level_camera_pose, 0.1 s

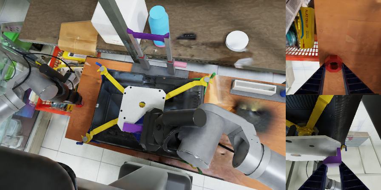R -148 626 53, -62 78 10, -17 -1 -98, 28. L -486 839 200, 0 100 0, 99 0 -14, 38. Camera 854, -19 95 25, 98 20 0
R463657263438578510483499402028 L378710300500600500599500486038

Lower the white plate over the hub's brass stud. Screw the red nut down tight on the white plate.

R460657263438578511482499402000 L378710300500600500599500486000
